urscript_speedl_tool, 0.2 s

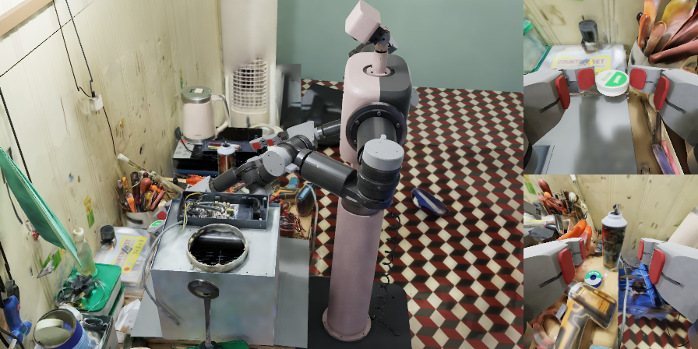R -38 1175 1854, -92 39 8, 8 -3 100, 106. L -368 1229 1482, -78 62 6, 13 6 99, 36. Camera 1344, 0 56 83, 100 0 0

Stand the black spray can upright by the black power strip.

speedl(in_tool([0.000, 0.000, 0.000, 0.00, 0.00, 0.00]), a=5) # right
rq_move(1) # right
speedl(in_tool([0.012, -0.009, 0.066, -0.09, 0.05, -0.05]), a=5) # left
rq_move(250) # left
